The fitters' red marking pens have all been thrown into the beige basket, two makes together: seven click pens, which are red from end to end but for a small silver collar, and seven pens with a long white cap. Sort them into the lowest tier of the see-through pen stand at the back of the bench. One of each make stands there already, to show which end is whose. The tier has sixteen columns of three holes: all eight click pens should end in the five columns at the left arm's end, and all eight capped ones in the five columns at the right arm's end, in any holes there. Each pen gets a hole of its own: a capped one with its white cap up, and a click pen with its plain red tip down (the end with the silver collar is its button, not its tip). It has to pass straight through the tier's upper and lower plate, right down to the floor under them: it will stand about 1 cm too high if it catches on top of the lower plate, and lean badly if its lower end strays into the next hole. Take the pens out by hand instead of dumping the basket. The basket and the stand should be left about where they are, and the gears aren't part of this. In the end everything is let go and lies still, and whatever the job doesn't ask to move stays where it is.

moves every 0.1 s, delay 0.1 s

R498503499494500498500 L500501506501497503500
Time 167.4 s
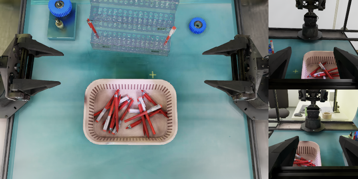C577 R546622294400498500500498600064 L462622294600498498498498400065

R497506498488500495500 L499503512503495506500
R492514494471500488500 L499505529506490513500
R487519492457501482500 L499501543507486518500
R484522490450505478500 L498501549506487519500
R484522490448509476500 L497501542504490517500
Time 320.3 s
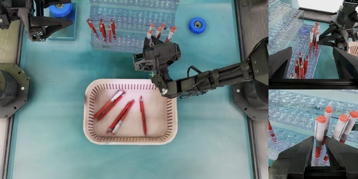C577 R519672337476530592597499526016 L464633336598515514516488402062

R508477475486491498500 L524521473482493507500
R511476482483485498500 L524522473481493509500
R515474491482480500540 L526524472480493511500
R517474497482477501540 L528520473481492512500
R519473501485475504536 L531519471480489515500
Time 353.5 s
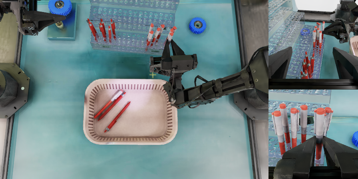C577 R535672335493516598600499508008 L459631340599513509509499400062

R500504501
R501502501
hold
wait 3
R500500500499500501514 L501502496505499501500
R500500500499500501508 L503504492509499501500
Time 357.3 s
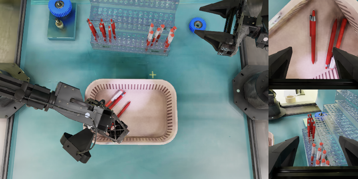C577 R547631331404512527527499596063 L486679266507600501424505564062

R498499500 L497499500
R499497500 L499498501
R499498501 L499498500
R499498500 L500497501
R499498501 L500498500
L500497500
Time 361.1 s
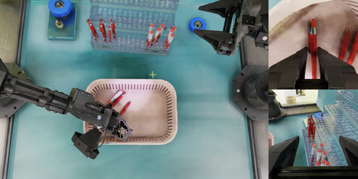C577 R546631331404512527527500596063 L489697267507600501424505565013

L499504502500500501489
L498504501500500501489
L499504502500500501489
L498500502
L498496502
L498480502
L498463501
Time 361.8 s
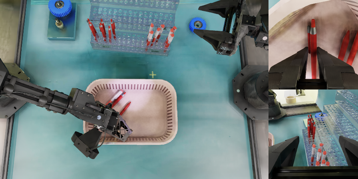C577 R546631331404512527527500596063 L488696268506600501424504565012

L501440502498497498490
L505425502496495495490
L505432512488482486490
L503443521480469479490
L501456531474458474490
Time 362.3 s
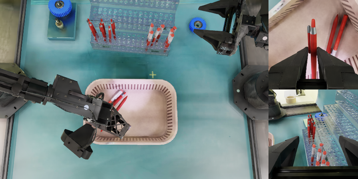C577 R546631331404512527527500596063 L487675269513599494418514555012

L499463534471453472490
L498466534470452470490
L498467535471452470490
L497471537471452471490
L497475539470451472490
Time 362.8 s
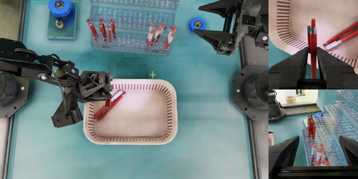C577 R546631331404512527527500596063 L486659284562577483422558478012

L496479541470452472490
L496480542471454473490
L495481543473456473490
L494481543475457473490
L493484541477458474490
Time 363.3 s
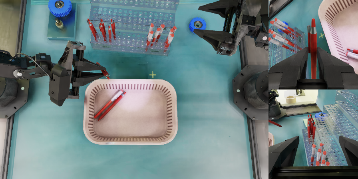C577 R546631331404512527527500596063 L484650302590541513487554417012

L493486540479459475490
L492493540483459477490
L492498541486458478490
L493498540491457477490
L495495539494455477490
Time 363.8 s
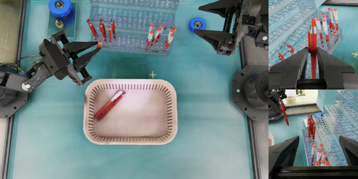C577 R546631331404512527527500596063 L480646321577519561558521421012

L498501535498461480490
L501508532501468484490
L506514525502482491490
L508518522502491495490
L509513514501497498490
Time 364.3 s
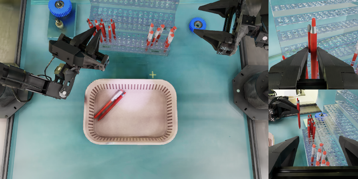C577 R546631331404512527527500596063 L478649334544507590590502456012

L508507508
L507500502
L506499501
L506497501
L505497501
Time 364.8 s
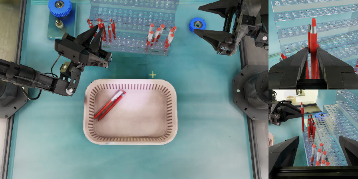C577 R546631331404512527527500596063 L479654337541507591591501459012

L505497501
L505497501
L504498500
L502499500
hold
hold
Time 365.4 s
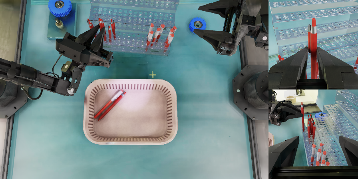C577 R546631331404512527527500596063 L481653338541506591591500458012

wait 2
L499502502
L498503504
L495505506
L495507505
L495508504
L494509503
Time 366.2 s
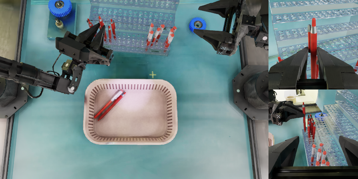C577 R546631331404512527527500596063 L481653339541505591591498459012

L494510503
L495510502
L495510502
L495511502
L494510502
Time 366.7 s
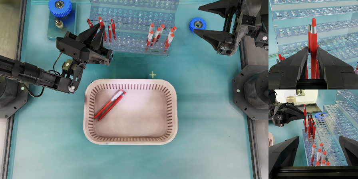C577 R546631331404512527527500596063 L480656340542505591591498458012

L495508501500500503490
L495505500
L495504500
L495504501
L495504500
L496503500
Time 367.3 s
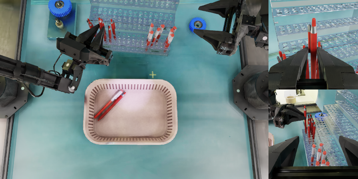C577 R546631331404512527527499596063 L480657340542506591591499458012

L498502501
hold
L499503500
L499506500
L499509500
L500507500
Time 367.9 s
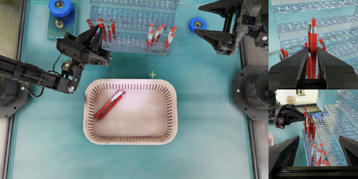C577 R546631331404512527527499596063 L479659340542506591591501458012

L500505500
L500506500
L501506500
L500507500
L500508500
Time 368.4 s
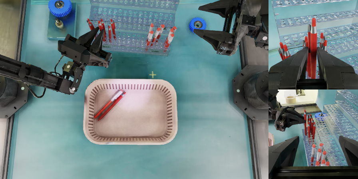C577 R546631331404512527527499596063 L479662340541507591591501458012

L500508500
L500507500
L500507500
L500507500
L500507500
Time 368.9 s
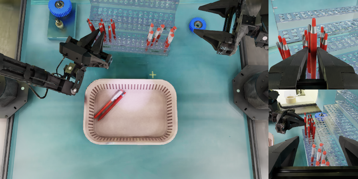C577 R546631331404512527527499596063 L479665340542507591591501458012

L500508500
L500507500
L501506500
L502507500
L502506500
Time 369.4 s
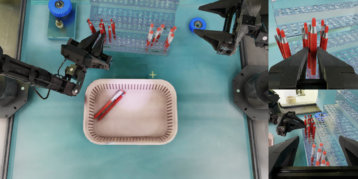C577 R546631331404512527527499596063 L479669340542507591591502458012

L503506501499500498490
L503506502498499498490
L503505502498500498490
L502503501
L501501501499500499490
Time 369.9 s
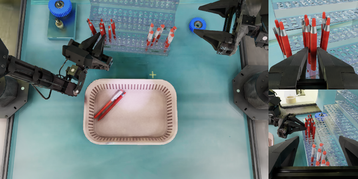C577 R546631331404512527527499596063 L479672341541508591591501458012

hold
hold
hold
L501498500
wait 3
L501499500500500499514
hold
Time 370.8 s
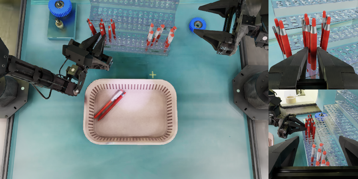C577 R546631331404512527527499596063 L479672341542509591591501458012

hold
L501499500500500499492
L501499500500500499491
L501499500500500500494
hold
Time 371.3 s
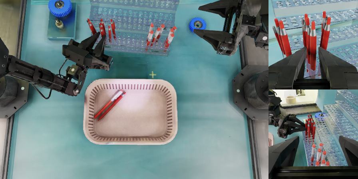C577 R546631331404512527527499596063 L479672341542508591591500458016

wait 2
L498498497499499501500
L497496494497499502500
L494490483492501503500
L492485474487503504500
L496486468479512498500
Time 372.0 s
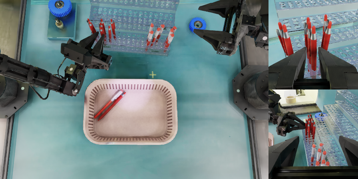C577 R546631331404512527527499596063 L478669339540514591592499460016

L501489469474520491500
L505491471470524487540
L508491472469525485540
L509492473470524489535
L509493472472523493515
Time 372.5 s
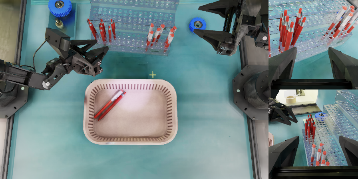C577 R546631331404512527527499596063 L480662326569536563573462443053

L509498472474522499506
L509503471475521504500
L510505471478520510500
L511503471480519513500
L512501472482518517500
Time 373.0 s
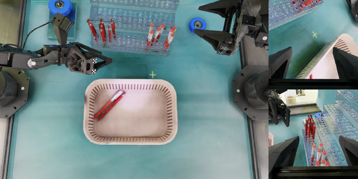C577 R546631331404512527527499596063 L484661315581555522556439444062

L512501473483517520500
L511504474489517526500
L510505475492517529500
L510509475497515533500
L510512473499514535500
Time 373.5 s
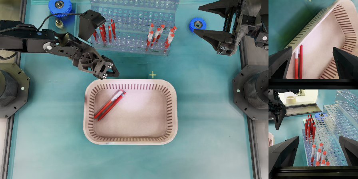C577 R546631331404512527527499596063 L489661304559580490563446444062

L510514471505513537500
L509515472509511538500
L508514473514508536500
L508514475518505534500
L504523476516503524500
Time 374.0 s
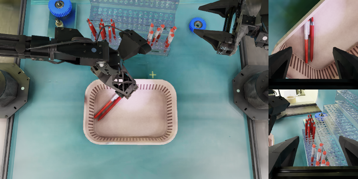C577 R546631331404512527527499596063 L493667293507600495573492432062

L500533477512502515500
L498530483506501507500
L498523488503501503500
L499512493
L496507495
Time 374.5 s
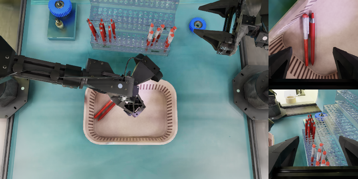C577 R546631331404512527527499596063 L494678287490599508572513431062

L495503496
L495503496
L496502496
L495502496
L496502496
L498501497
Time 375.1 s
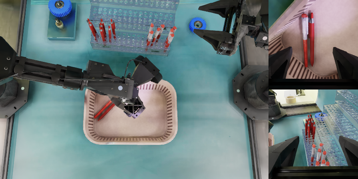C577 R546631331404512527527499596063 L494679286490599508571513431062

hold
hold
hold
hold
L499504500500500500460
L497509499500500500460
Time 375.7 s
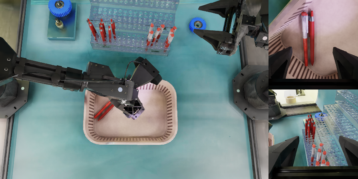C577 R546631331404512527527499596063 L493680285489599509571514431056

L494519497500500500470
L491527494500500499490
L492529495
L494526496
L496519499
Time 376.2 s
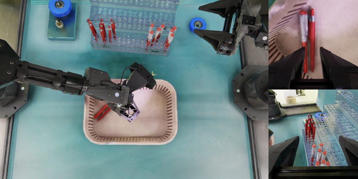C577 R546631331404512527527499596063 L490689284489599509571514431021

L498511500
L499506501
L500503501
hold
hold
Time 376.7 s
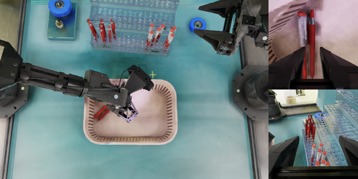C577 R546631331404512527527499596063 L489693284489599509571514431021

hold
L500501500
L501502500
L500505500
L500507500
L499509501
L499510501
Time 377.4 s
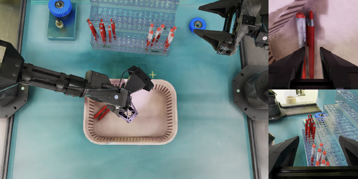C577 R546631331404512527527499596063 L489694284489599509571514431021

L499507501
L500504500
L500503501
L499504501
L499504500
L499503500
L499503501
L499503501
L499503501
L499503500
L499503500
L499503501
L500503501499500500479
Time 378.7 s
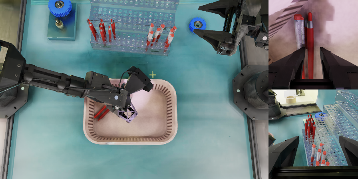C577 R546631331404512527527499596063 L489696284490599509571514431021

L499503500499500501479
L498502499499500501489
L498502499499500501489
L498502500499500501489
L499498499
L499495499
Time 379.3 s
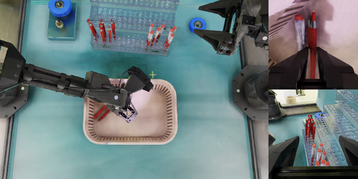C577 R546631331404512527527499596063 L489696284490599509571514431011

L500479498
L501465499
L503442501501500498492
L506424502503500495492
L500422517517495489492
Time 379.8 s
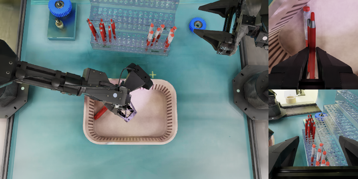C577 R546631331404512527527499596063 L487686284486599510571517432009

L493426530530490483492
L486435542540488477492
L480443549545488474492
L479453553547491472492
L479459554547494472492
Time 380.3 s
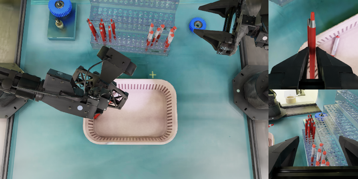C577 R546631331404512527527499596063 L482659300506583556588522457009

L480465553545500471492
L479469552543504472492
L480478550539509475492
L480486548536512478492
L486498545527511484492
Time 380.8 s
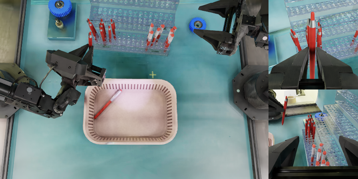C577 R546631331404512527527499596063 L473648322532526591594504465009

L491507542519508489492
L498516531511505496492
L503521522506502500492
L504516513503501502492
L503510508
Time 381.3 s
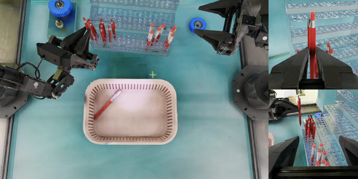C577 R546631331404512527527499596063 L471652336543502590590498457009

L500505505
L499503504
L498502503
L498502503
L498502503
L498502503
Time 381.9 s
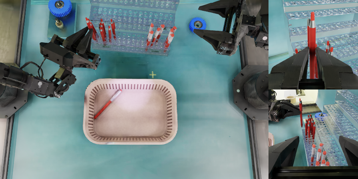C577 R546631331404512527527499596063 L471654337544502590590499456009

L498501503
L498501502
hold
hold
hold
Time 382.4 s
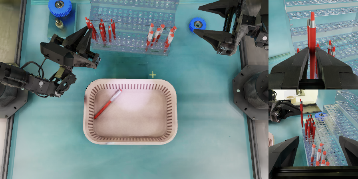C577 R546631331404512527527499596063 L471654337543501590590500457009

L499500502
L499501505
L498503506
L498505506
L499504504
L500505503
L499507503
